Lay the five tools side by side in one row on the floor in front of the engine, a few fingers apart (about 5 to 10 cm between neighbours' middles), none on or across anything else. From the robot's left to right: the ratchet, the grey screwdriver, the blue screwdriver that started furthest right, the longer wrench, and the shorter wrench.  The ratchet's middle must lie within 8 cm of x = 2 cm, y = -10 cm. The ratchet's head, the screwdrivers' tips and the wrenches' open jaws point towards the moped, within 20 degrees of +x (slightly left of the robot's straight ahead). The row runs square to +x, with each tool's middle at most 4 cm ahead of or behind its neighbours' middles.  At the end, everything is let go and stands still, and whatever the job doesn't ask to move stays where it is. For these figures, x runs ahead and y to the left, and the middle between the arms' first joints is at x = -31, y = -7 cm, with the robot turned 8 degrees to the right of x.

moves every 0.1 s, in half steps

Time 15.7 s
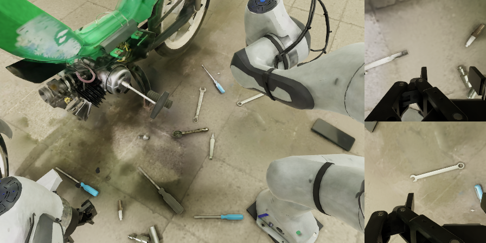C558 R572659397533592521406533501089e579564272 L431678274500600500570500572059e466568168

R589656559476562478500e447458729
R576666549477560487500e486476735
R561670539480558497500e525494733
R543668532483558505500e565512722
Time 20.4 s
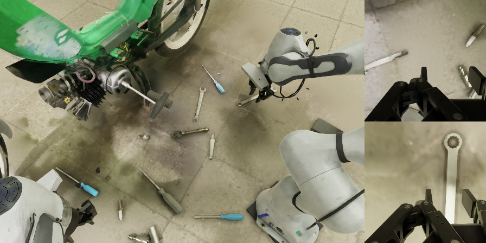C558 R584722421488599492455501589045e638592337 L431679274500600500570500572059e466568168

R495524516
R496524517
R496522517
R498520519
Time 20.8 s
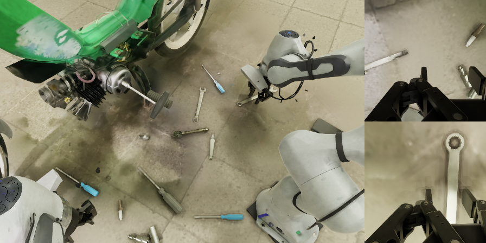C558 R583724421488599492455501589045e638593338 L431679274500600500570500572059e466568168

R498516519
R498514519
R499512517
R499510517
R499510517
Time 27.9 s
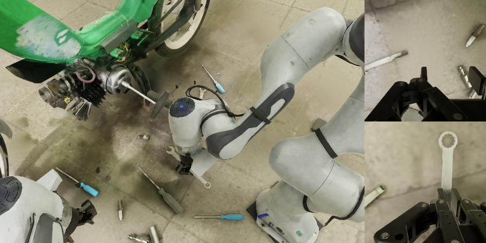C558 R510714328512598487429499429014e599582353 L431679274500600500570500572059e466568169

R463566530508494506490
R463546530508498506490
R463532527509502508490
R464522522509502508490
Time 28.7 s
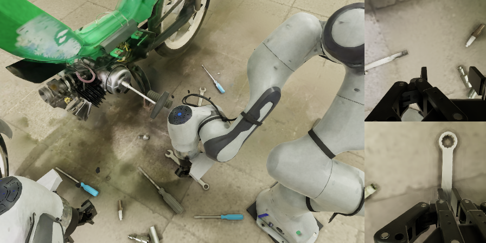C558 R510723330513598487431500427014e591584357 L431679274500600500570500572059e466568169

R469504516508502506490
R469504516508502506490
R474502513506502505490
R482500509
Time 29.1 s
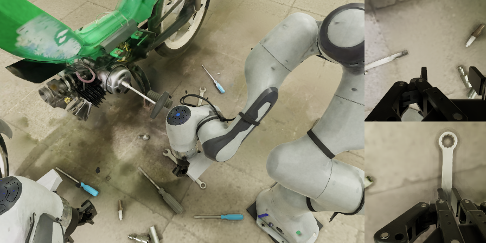C558 R506724331511599489431500428014e590585358 L431679274500600500570500572059e466568169

R491500505
R497500503
hold
R504500501
R504500501
R504500501
R504500501
R504500501
R504500501
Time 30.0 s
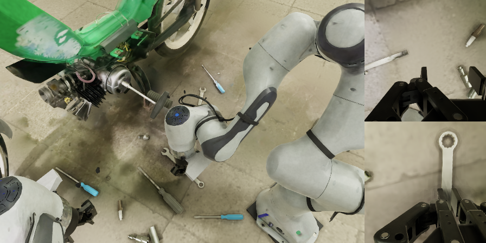C558 R505724332510599491430500428014e589585358 L431679274500600500570500572059e466568169

R504500498
R504500498
R504500498
R503500497
R503500497500500500526
R503500497500500500526
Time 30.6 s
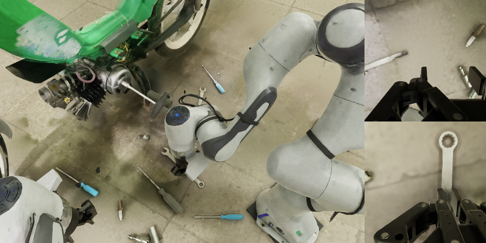C558 R505724332510599491431500428018e589584357 L431679274500600500570500572059e466568169

R503492497500500500526
R501484498499500502517
R500464500499502502505
R500448500
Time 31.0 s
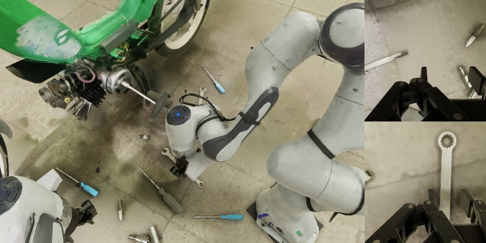C558 R505722332508599491430500428039e591583356 L431679274500600500570500572059e466568169

R505422509500496500500
R512404517503488500500
R516414547508468509500
R519430572513454518500
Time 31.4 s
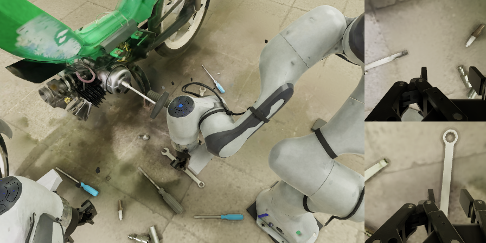C558 R506710336506600497436502423039e601580351 L431679274500600500570500572059e466568169

R523456590513442526500
R521470602513436531500
R511476598508436538500
R501474591505436542500
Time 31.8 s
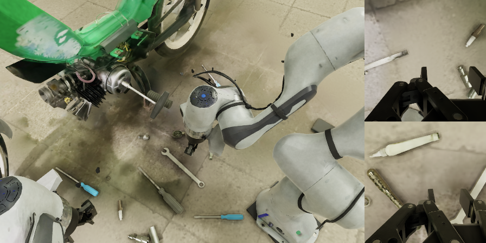C558 R511708353494600508463506407039e615581345 L431679274500600500570500572059e466568169

R497472590499436546506e660618503
R494472590495436547506e660638503
R492472596493434551507
R488470604493434553500
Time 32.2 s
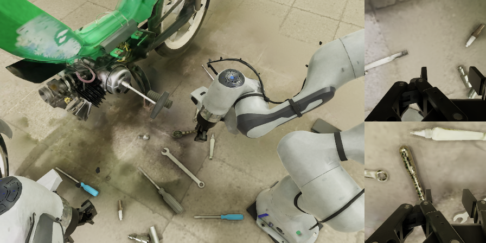C558 R515707367475597504495503400046e632592342 L431679274500600500570500572059e466568169

R486472591492446548500
R481474572490456541500
R474476538489472530500
R475480516491484518500
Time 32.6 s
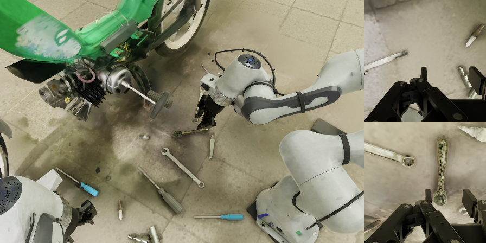C558 R515705378460592497515503401046e644606341 L431679274500600500570500572059e466568169

R478484502491490511500
R484488497492494507500
R487490500491494505500
R487490500491494505500
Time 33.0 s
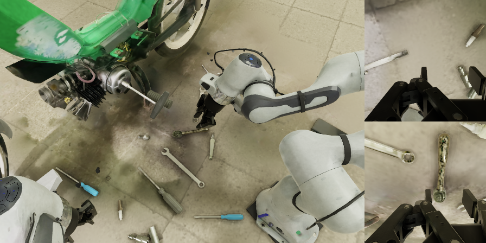C558 R515705377459591495517502401046e645609342 L431679274500600500570500572059e466568169

R486490502493496505500
R483488502495498506500
R484490500496498505500
R490494500
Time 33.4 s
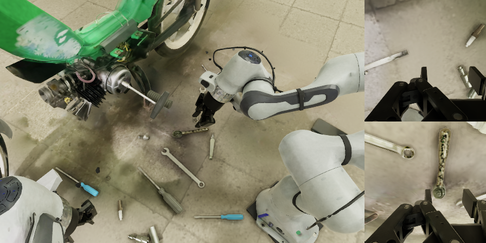C558 R513704378457590492518500402046e646612343 L431679274500600500570500572059e466568169

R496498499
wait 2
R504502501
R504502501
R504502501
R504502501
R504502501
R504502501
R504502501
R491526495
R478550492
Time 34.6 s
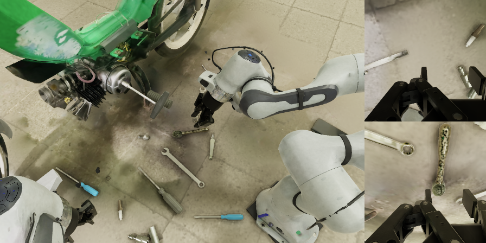C558 R512704377456590490519499402046e646614344 L431679274500600500570500572059e466568169

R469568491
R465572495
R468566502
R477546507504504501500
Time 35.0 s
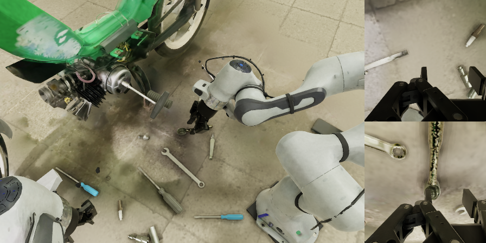C558 R508713375457590489521498402046e642616351 L431679274500600500570500572059e466568169

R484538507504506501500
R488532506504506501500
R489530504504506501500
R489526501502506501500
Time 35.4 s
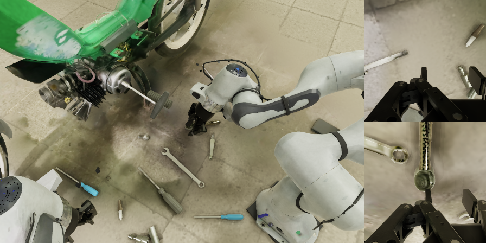C558 R506717375458590490521499402046e639617354 L431679274500600500570500572059e466568169

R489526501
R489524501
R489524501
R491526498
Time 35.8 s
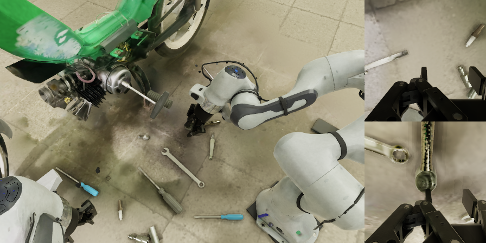C558 R505719375457590490521499402046e638617356 L431679274500600500570500572059e466568169

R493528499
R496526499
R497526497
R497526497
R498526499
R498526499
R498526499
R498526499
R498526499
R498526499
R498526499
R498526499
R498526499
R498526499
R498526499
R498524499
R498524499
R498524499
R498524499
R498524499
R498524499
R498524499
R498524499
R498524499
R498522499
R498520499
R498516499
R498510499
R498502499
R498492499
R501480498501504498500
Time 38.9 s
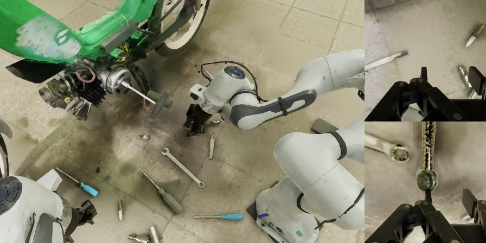C558 R504719376457590491521500402046e637617356 L431679274500600500570500572059e466568169

R504466501501504496500
R513456500501504493500
R524452502502504488500
R536452503501504486500
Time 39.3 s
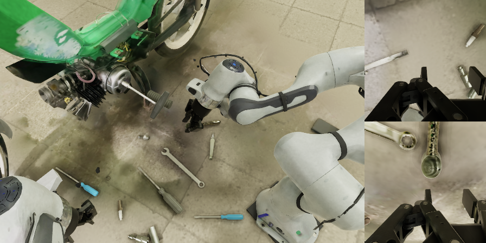C558 R504712377458591491520500402046e637615355 L431679274500600500570500572059e466568169

R549456506503502480500
R559458509506500474500
R573468518509500466500
R581474524509500461500
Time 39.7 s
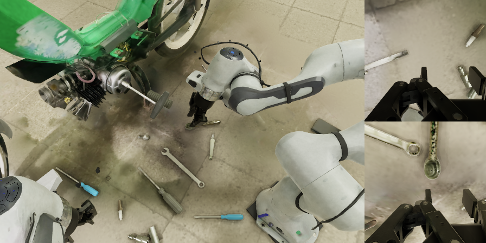C558 R510705380470595493520499402046e638608351 L431679274500600500570500572059e466568169

R589484530511500455500
R592490538512500453500
R584494542512500456500
R576494543510500462500
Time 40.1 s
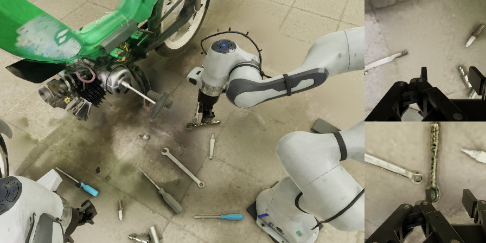C558 R521703383491600497520499402046e634599348 L431679274500600500570500572059e466568169

R553496533509500473500
R532498524505500484500
R517500514502500491500
R511502512
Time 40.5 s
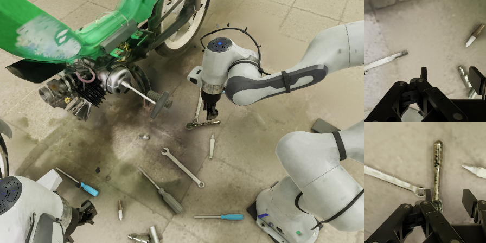C558 R526702385498600499520499402046e631595347 L431679274500600500570500572059e466568169

R508502512
R507502511
R505502509
R505502507
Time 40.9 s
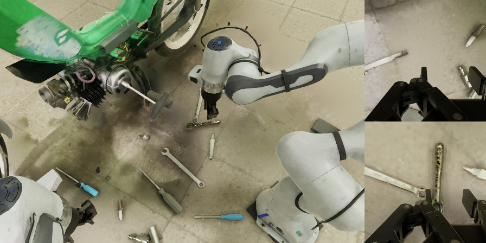C558 R526702386499600499520499402046e631594347 L431679274500600500570500572059e466568169

R503504505
R503504503
R502504501
hold
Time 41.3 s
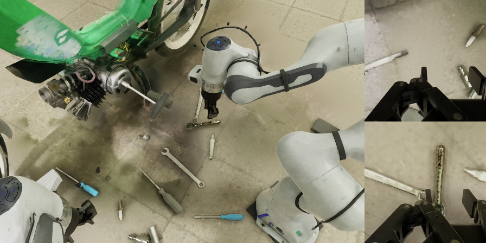C558 R527703387500600499520499402046e630594347 L431679274500600500570500572059e466568169

hold
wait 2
R493526497
R490554497
R487572497
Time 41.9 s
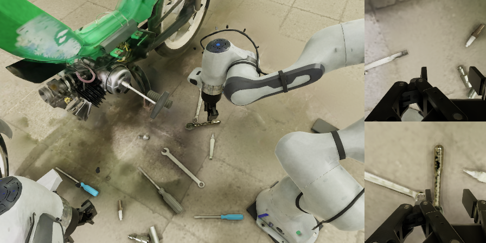C558 R527707386500600497520497402046e629594348 L431679274500600500570500572059e466568169

R487574503
R488564506507502501500
R488544506507504501500
R489534504507504501500
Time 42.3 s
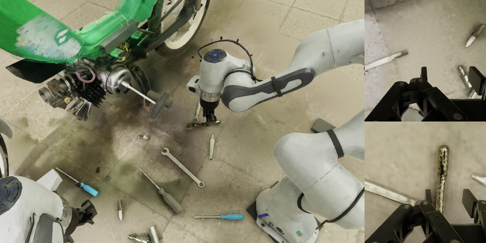C558 R526716386501600497521497402046e626597353 L431679274500600500570500572059e466568169

R490528502506504502500
R490528500506504502500
R491526498506504502500
R490524497505504504500
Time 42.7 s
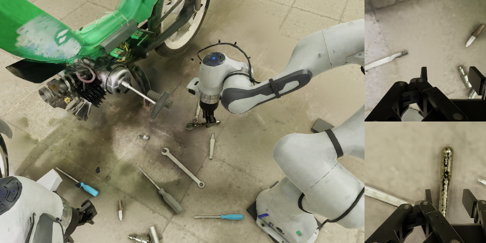C558 R526719387502600497521497402046e625597355 L431679274500600500570500572059e466568169

R488524496505504504500
R488520496505504504500
R487520494505504504500
R487518494505504504500
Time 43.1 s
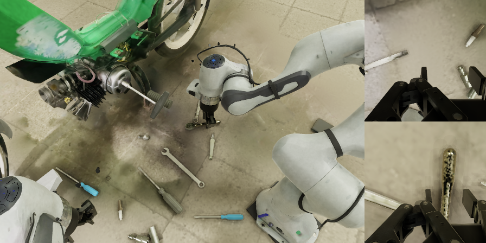C558 R527722387502600498521497402046e624598356 L431679274500600500570500572059e466568169

R485516493505504504500
R485512493505504504500
R485510493503504505500
R485508493503504505500
